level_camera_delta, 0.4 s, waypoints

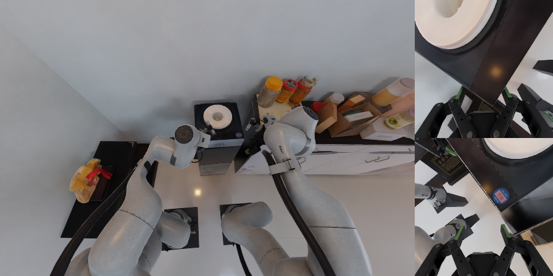R 230 703 309, -39 92 2, 48 18 86, 85. L -64 745 377, 6 91 41, 51 33 -79, 86. Camera 1662, 0 89 46, 100 0 0

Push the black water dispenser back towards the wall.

R500500500500500500499 L528499527501502501500
